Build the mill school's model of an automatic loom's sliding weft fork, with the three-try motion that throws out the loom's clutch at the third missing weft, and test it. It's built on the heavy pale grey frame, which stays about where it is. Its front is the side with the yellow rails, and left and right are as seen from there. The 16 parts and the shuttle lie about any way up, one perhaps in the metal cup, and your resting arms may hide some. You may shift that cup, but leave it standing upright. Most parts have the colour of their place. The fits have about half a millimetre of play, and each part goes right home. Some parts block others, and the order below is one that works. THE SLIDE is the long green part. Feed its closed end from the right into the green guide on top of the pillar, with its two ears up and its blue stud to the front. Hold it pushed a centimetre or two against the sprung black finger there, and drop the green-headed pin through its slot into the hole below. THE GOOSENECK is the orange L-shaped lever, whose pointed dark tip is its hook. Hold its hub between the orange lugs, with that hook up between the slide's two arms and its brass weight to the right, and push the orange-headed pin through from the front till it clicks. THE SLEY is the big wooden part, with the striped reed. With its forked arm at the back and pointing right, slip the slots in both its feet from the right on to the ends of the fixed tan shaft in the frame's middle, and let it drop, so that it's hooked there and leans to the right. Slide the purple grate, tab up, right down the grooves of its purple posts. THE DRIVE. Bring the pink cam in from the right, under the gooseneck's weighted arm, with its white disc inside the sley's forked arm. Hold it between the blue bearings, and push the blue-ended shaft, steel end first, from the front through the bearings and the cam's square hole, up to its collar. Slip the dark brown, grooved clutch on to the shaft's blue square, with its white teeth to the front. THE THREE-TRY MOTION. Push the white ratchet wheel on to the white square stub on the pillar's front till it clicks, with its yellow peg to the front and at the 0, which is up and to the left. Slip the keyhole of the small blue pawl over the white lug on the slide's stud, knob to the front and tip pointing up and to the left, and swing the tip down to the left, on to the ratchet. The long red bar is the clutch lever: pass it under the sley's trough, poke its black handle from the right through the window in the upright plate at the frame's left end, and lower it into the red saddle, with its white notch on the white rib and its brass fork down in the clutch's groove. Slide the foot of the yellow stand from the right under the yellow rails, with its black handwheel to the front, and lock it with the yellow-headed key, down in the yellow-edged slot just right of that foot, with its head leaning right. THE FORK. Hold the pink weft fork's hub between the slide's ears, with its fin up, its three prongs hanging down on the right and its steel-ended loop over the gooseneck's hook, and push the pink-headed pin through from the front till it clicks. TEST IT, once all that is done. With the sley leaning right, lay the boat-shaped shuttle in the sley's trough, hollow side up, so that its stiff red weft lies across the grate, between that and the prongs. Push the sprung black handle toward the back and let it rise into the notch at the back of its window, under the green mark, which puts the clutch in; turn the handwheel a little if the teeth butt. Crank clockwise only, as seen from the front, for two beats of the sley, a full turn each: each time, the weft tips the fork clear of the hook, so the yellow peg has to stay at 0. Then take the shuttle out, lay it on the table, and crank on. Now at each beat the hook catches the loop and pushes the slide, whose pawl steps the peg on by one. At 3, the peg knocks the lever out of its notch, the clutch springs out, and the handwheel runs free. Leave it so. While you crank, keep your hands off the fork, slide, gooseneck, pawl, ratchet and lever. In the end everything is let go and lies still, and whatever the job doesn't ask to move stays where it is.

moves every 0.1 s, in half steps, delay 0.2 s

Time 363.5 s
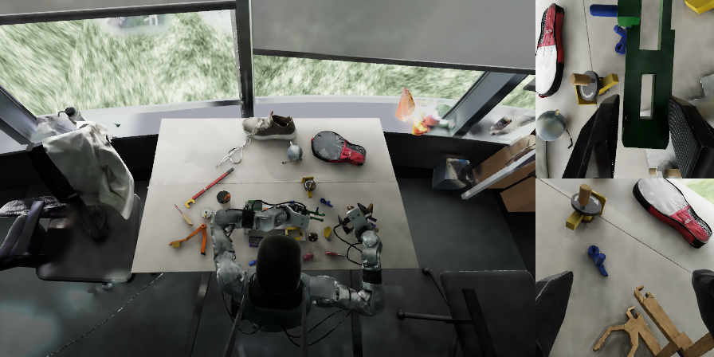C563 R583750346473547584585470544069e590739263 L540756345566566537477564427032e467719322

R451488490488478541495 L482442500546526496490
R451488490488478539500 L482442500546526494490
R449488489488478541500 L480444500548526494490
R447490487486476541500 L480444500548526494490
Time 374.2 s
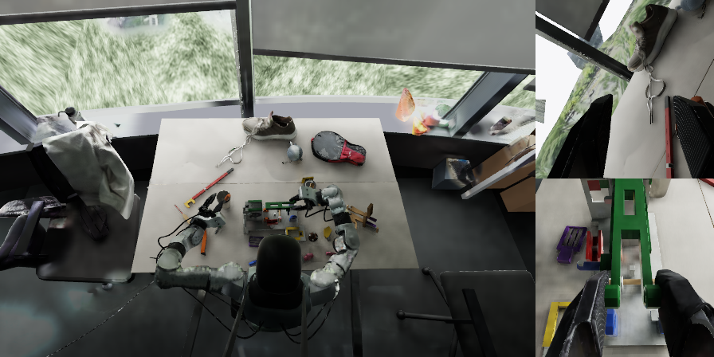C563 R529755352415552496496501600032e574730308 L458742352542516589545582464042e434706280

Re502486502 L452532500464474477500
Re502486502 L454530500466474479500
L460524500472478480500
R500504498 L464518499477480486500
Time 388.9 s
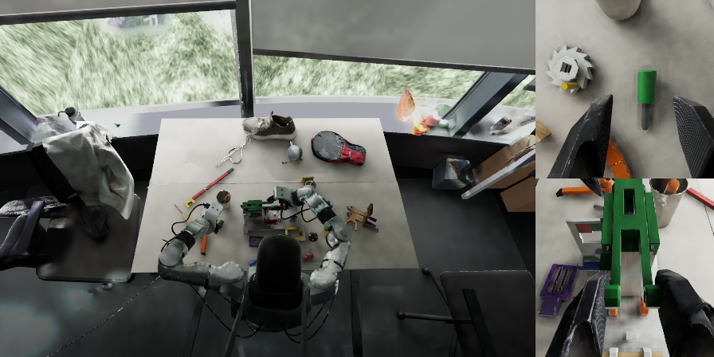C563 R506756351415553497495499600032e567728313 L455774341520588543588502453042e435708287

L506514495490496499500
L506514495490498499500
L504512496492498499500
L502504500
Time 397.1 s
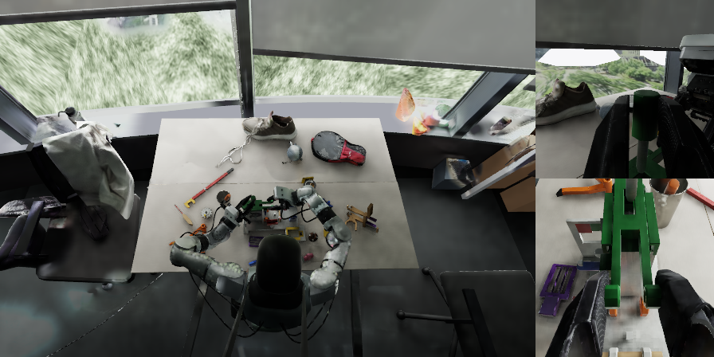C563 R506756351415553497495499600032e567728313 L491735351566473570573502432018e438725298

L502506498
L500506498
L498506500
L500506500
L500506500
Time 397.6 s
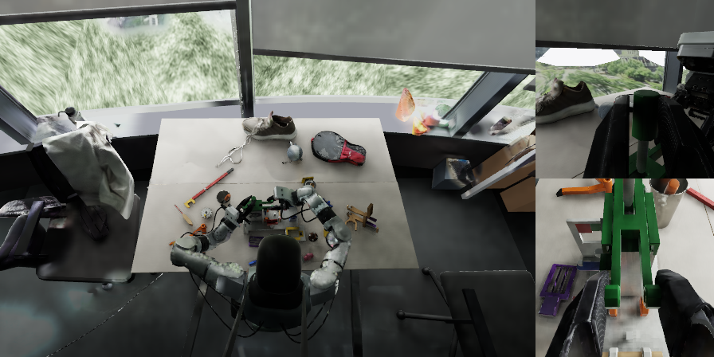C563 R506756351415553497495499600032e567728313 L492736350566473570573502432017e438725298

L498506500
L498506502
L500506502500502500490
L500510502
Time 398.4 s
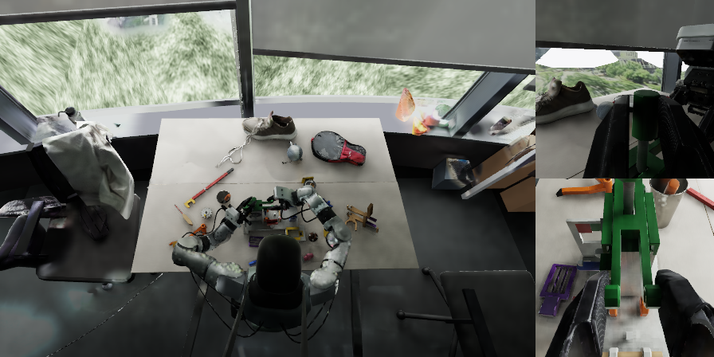C563 R506756351415553497495499600032e567728313 L492739350566471569573502431017e439728299

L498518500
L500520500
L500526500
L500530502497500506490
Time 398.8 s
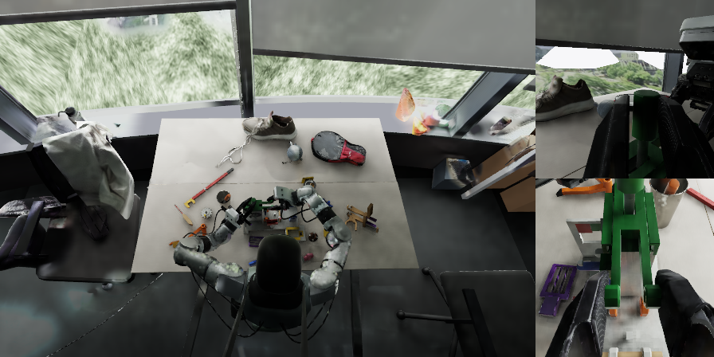C563 R506756351415553497495499600032e567728313 L492740350566470569573501431017e440730300

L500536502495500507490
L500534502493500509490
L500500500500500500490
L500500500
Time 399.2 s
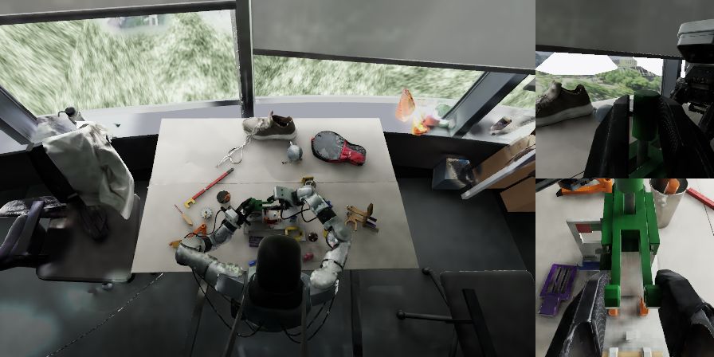C563 R506756351415553497495499600032e567728313 L491740350565466567572501431017e440731300

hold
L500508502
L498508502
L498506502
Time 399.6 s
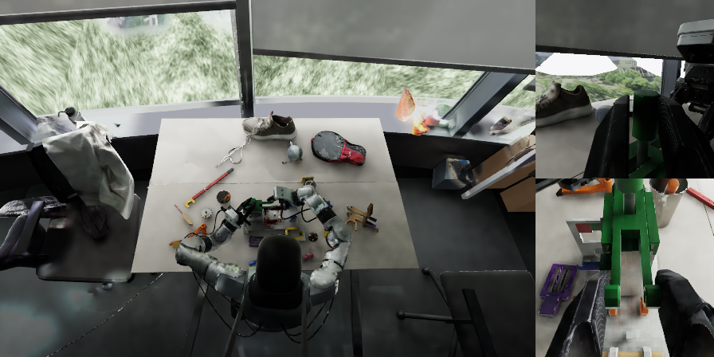C563 R506756351415553497495499600032e567728313 L491740350565466568572501431017e440731300

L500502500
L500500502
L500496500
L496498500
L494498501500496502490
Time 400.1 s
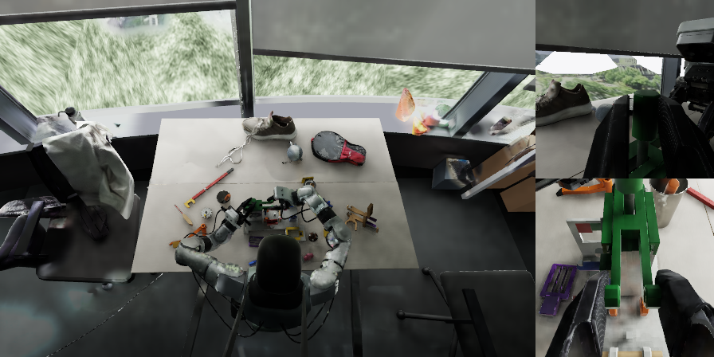C563 R506756351415553497495499600032e567728313 L492740350566468568572502431017e440731300

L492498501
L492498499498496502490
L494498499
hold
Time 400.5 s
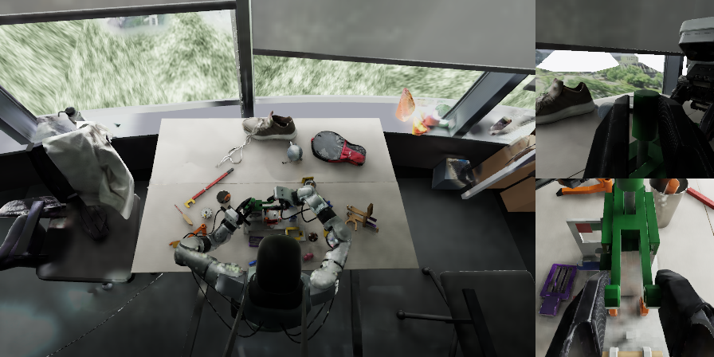C563 R506756351415553497495499600032e567728313 L491740350565469569573502432017e440730299

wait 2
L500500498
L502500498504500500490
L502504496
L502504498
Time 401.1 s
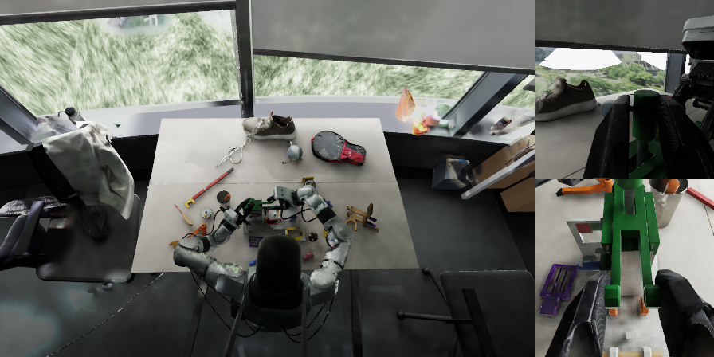C563 R506756351415553497495499600032e567728313 L490740350565470570574502433018e439730299

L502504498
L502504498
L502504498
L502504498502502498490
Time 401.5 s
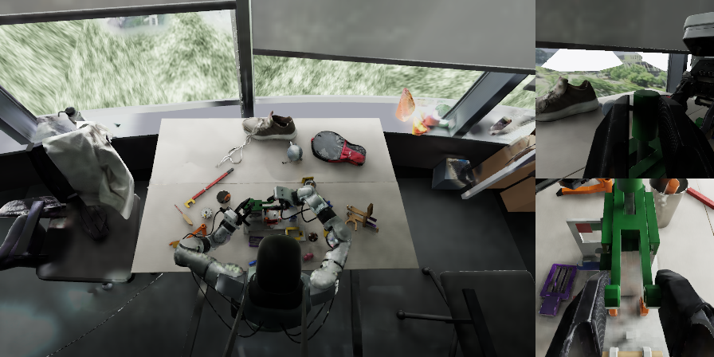C563 R506756351415553497495499600032e567728313 L490741350564470570574503433018e440730299

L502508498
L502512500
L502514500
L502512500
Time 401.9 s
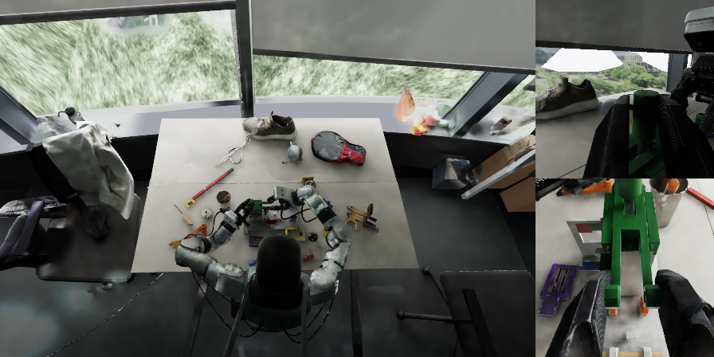C563 R506756351415553497495499600032e567728313 L490743350564469570574503433018e440732299

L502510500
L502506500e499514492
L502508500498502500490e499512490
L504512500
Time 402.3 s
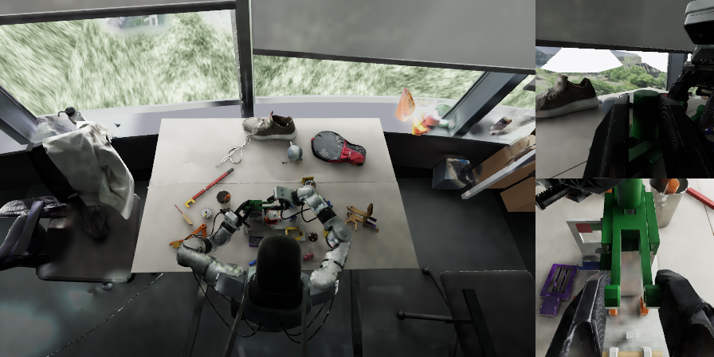C563 R506756351415553497495499600032e567728313 L490745350564468570574503433018e441734299

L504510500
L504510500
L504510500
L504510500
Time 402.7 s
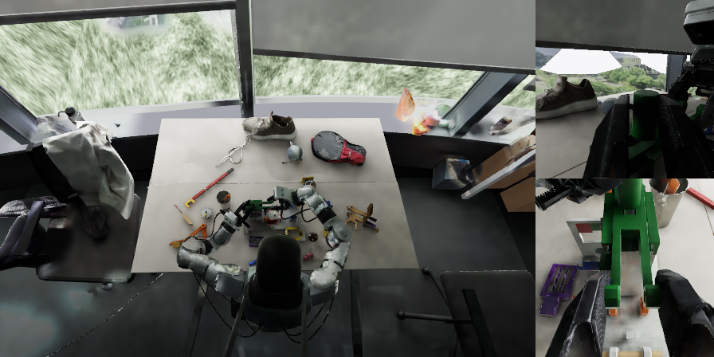C563 R506756351415553497495499600032e567728313 L490745350564468569574503433018e441735298

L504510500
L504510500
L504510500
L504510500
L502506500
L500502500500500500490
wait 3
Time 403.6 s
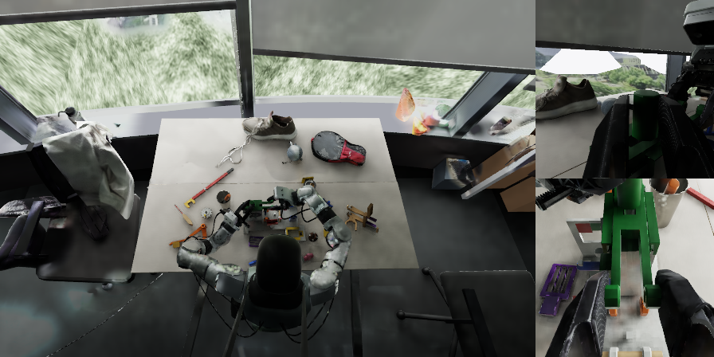C563 R506756351415553497495499600032e567728313 L490745350565467569574503432018e441735298

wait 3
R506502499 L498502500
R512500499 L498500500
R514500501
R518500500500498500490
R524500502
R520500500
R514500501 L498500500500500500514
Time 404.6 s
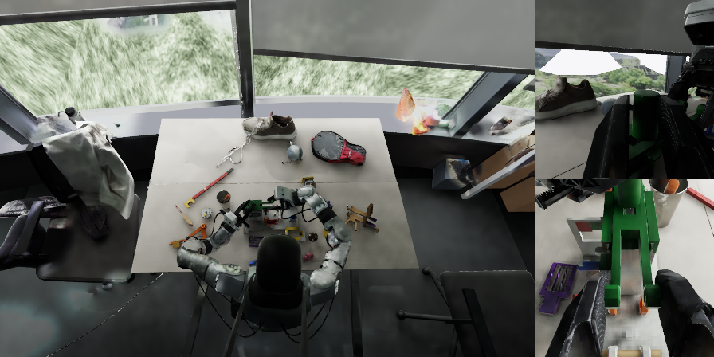C563 R507756351415553496495499600032e567728313 L490745350565467569574503432018e441735298

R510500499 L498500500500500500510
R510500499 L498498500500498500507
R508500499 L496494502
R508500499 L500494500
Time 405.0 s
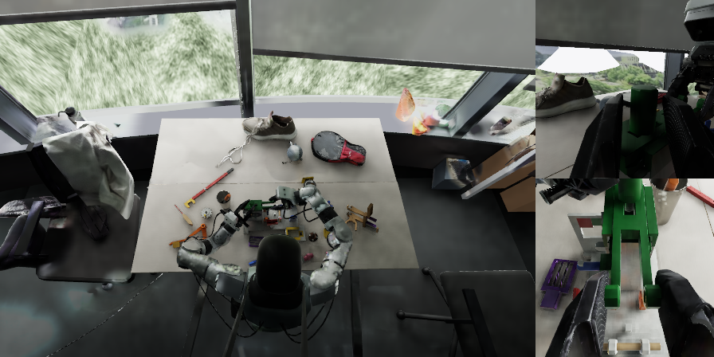C563 R508756352415553496495499600032e568728312 L490746349565469569573503432027e441735298

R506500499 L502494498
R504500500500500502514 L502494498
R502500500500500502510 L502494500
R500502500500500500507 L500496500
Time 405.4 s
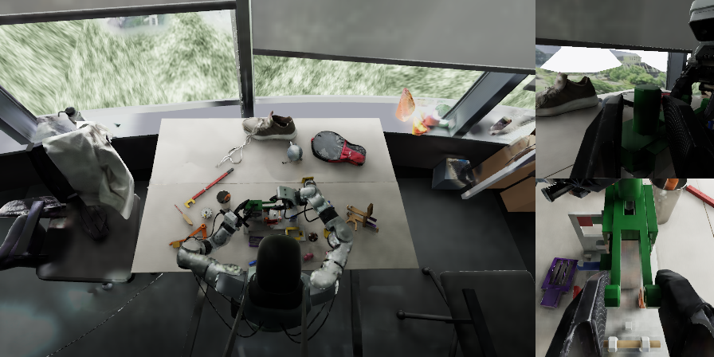C563 R509755351415553496494499600033e568728312 L490746350565469570574503433027e441735298

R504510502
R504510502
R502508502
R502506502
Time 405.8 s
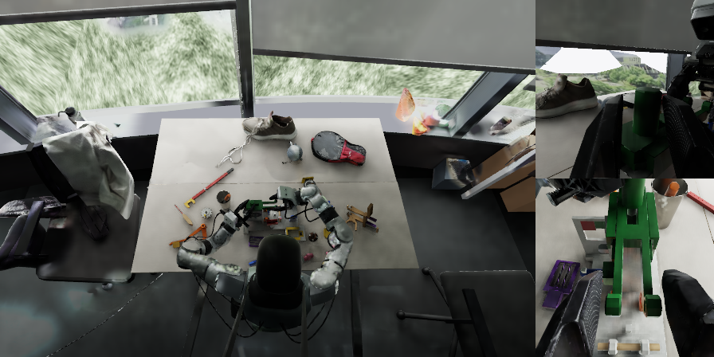C563 R508754351415552495493498600041e568728312 L490746350564468569574503433027e441735298

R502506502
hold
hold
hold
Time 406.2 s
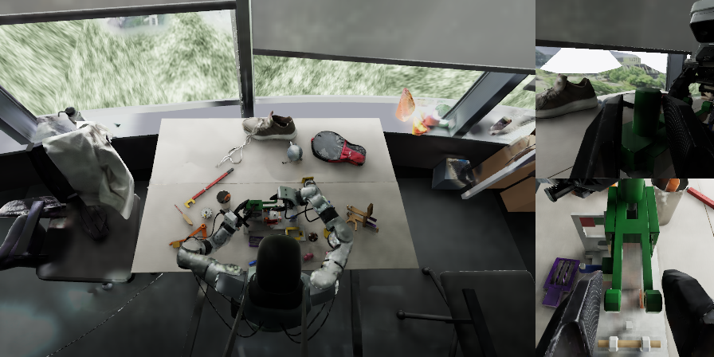C563 R509755351415553495494499600041e568728312 L490746350564468569574503433027e441735298

hold
R510494501 L493504491
R522488502 L484508483
R536478503 L481510466504504502500
R547470504500502500500 L482508453509508505500
R559464505502506502500 L499496446517518512500
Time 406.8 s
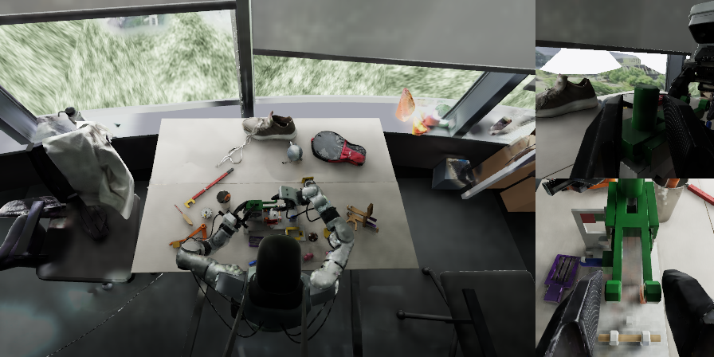C563 R512755351416554495494499600041e570727311 L488746347565467569574503432027e440735296

R567460504504510502500 L515486444524524518500
R542470500504506502500 L517490464517518512500e490500481
R544480498506510499500 L515496468513516513500e492502481
R560484497508518499500 L517494470515516513500
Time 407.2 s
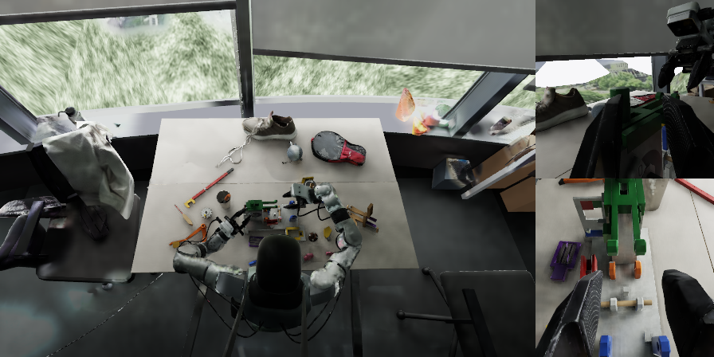C563 R523750353416555501499497600041e576724308 L488744338574465557565516426027e438734294

R570482498510524499500 L519494468518518516500
R566484496512528497500 L520500460520522520510
R568488496516534497500 L522504454520524524510
R546492496512524497500 L515506466514516517505
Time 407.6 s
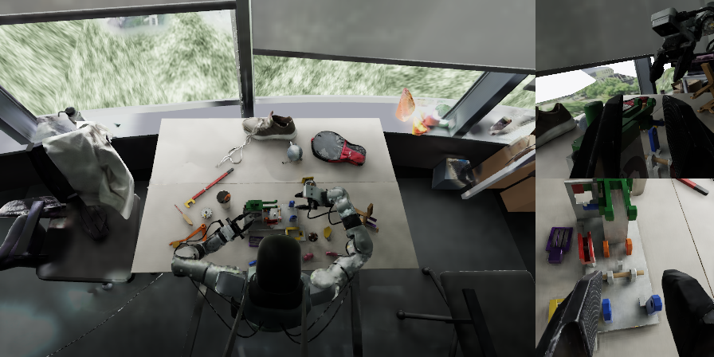C563 R535748352419557515513492599041e583722301 L491743333583466545555530422031e437734292

R540492494512524499500 L513508467514516519500
R550494497516530497500 L514512461516520523500
R568496494518540494500 L514516455521524528500
R562494496520540494500 L514520453523524528500e493492487
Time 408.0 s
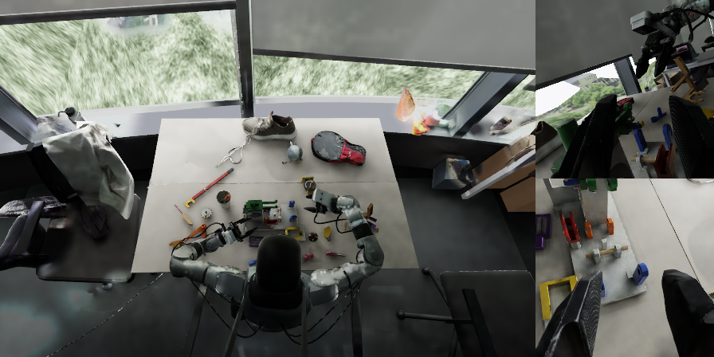C563 R547750351427559533531485594041e589719291 L494743326591473530540545420036e436731291

R560494497520540494500 L510526455523522530500e493494487
R562496498522540494500 L508526459523522530500
R564496498522540494500 L505528463523522532500
R566494498522540494500 L501532464523522532500
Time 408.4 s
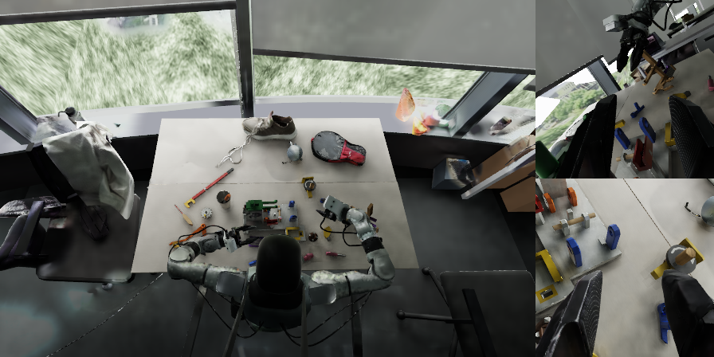C563 R560751350442559557553474581041e593714280 L496746318598487513518561423036e435729289

R568496498520540494500 L495534466523520532500
R572500495518542494500 L493538468521520534500
R574502495517542492500 L487542471521520534500
R578502493517544492500 L486542473519518534500
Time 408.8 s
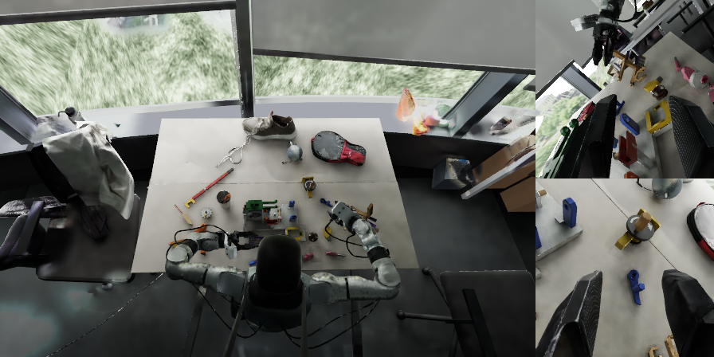C563 R572751349461553575569463562041e592708273 L496752311600505498495573432036e434726289

R584502492517544492500 L478542480521518534500
R589504490515544491500 L474542484521516536500
R562502492509530493500 L471544487519516536500
R536500495504516496500 L467542491519516536500
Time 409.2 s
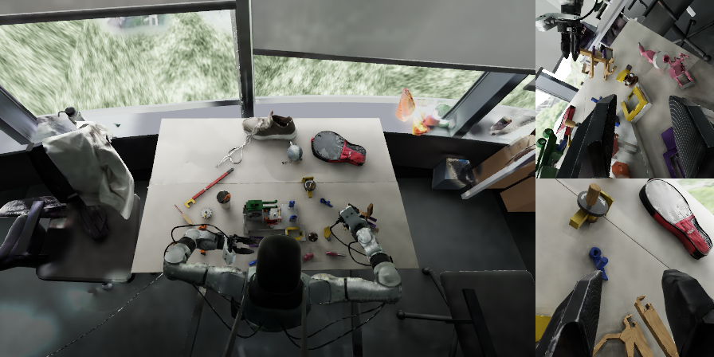C563 R585752348484546587580454539041e591704271 L493759307595527487471578445036e434723288

R518500496500506498500 L463542493519516536500
R516502495 L460542498521514536500
R514502495 L456540500521514536500
R514504495 L454538504521514536500
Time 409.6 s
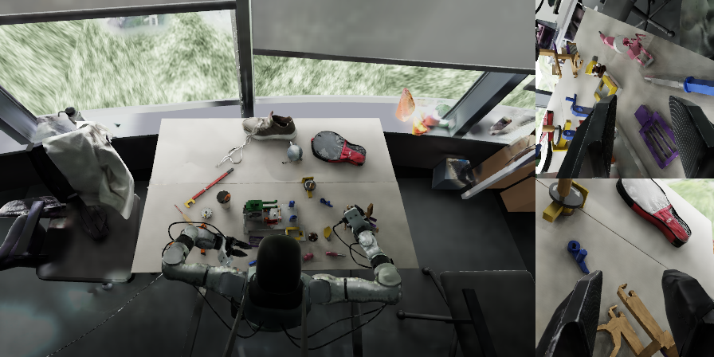C563 R588751348489544589582453533041e591704271 L488765305587547483451576457036e433720288

R510502497 L448536507520512538500
R508502497 L445534511520512538500
L441530515520512538500
L440528520520512538500
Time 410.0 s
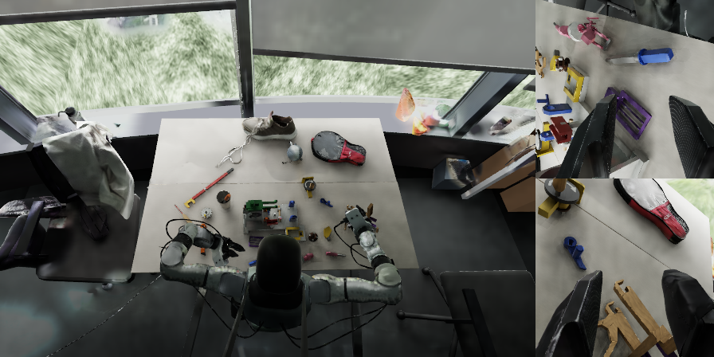C563 R589752347490544589582452533041e591704271 L478772305570570482429565474036e433716287

L438522522522510538500
L436520524522510538500
L432516526522510538500
L432514528520510538500
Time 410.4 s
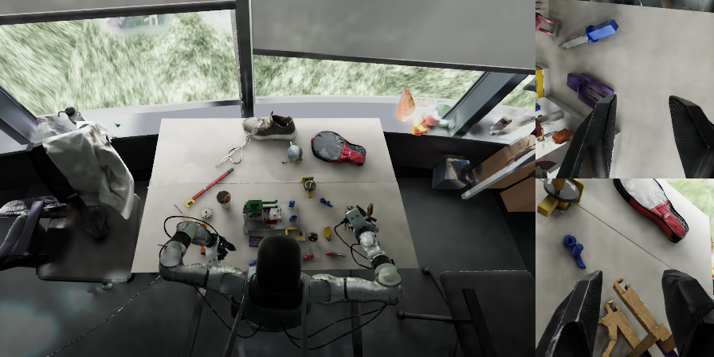C563 R589752347490544589582452533041e591704271 L468776308550585487414549488036e434714286

L429508533520510540500
L429504535520510540500
L429500533520508538500
L438498530517506533500
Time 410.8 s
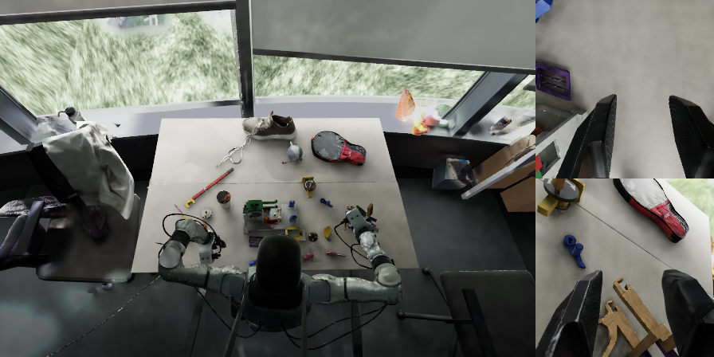C563 R589752347490544589582452533041e591704271 L457777313529596495404529500036e434711286

L448498527514504527500
L467498517509502515500
L473500514509500513500
L475500516509500513500
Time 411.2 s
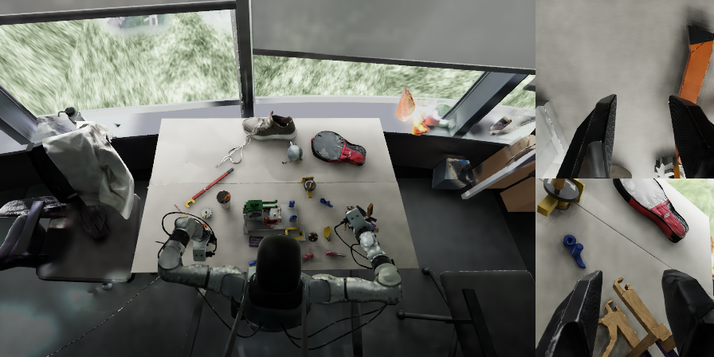C563 R589752347490544589582452533041e591704271 L448777317513599501401513507036e434710285

L475500514507500513500
L475500512505500512500
L479500512505500510500
L479502512505500510500
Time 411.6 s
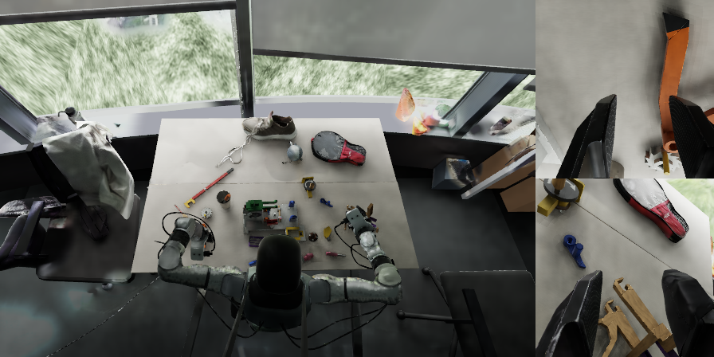C563 R589752347490544589582452533041e591704271 L445777318506600505401506509036e434710285

L481502512507500509500
L481500512507500507500
L487500509505498506500
L488502503
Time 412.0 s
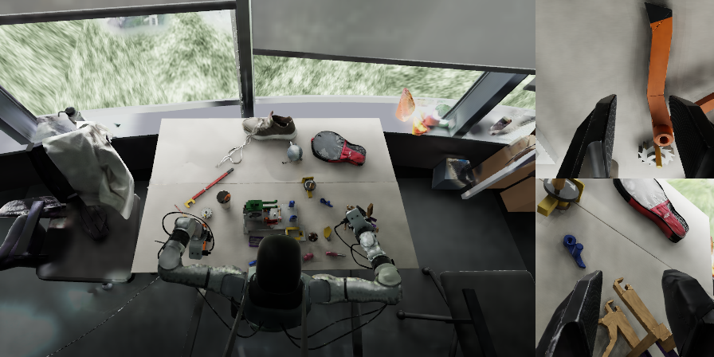C563 R589752347490545589582452533041e591704271 L443778320502600508401501511036e434710285

L492500503
L496500502
hold
hold
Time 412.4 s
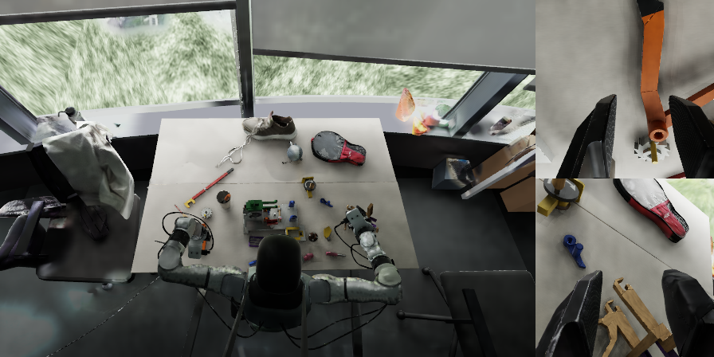C563 R589752347490545589582452533041e591704271 L442778321500600509401499511036e434710285

hold
hold
hold
hold
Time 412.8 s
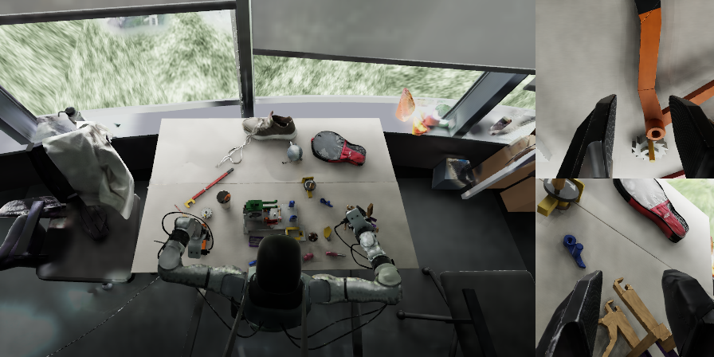C563 R589752347490545589582452533041e591704271 L442777321500600509401499510036e434710285

hold
L498516498500496500500
L494526499500494500500
L492524501
L492520503
L492520503
